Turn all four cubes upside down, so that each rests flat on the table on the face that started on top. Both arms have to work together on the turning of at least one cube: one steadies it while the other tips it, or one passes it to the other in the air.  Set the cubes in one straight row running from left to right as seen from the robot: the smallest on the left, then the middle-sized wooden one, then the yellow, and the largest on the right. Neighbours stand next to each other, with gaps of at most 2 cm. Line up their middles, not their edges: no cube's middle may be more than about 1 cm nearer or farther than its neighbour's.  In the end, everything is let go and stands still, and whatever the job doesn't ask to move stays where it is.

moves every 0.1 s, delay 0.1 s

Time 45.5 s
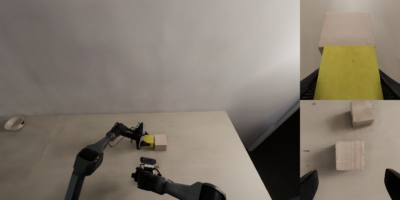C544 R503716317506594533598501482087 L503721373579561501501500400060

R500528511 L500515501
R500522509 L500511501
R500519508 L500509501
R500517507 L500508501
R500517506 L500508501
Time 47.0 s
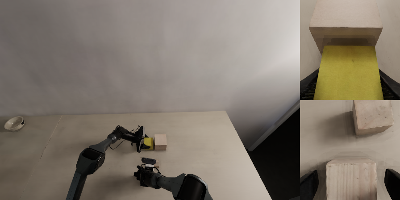C544 R504733324506594533598500483086 L503729373580561500501500400060

hold
hold
R500501500500499500460 L500501500500500500534
R500501500500499500460 L500501500500500500534
R500501500500499500460 L500501500500500500527
R500500500500500500460 L500500500500500500508
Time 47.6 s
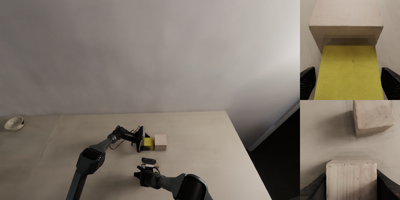C544 R504733324506594533599500483050 L503730373579561500501500400088

R500500500500500500460
R500500500500500500460
R500500500500500500460
R500488500 L498491500
R500476500 L495484500
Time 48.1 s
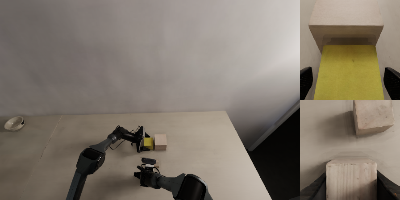C544 R504733324506594533599500483049 L503730373579561501501500400092

R499457500 L491471498499499499500
R499442501 L488461496497498499500
R500437498498505503490 L487459490492495498500
R502438494494509505490 L486460486488492497500
R503454488490513508490 L487467482486490496500
